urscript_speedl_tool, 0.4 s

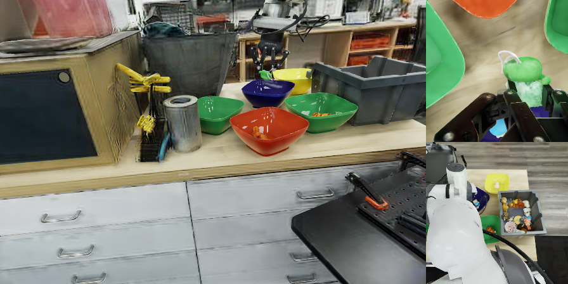R 171 232 885, -17 98 -11, -94 -12 33, 30. Camera 402, -3 49 87, 100 7 0

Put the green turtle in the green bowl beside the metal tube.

speedl(in_tool([0.056, 0.086, 0.053, -0.07, 0.05, 0.20]), a=5)
rq_move(253)
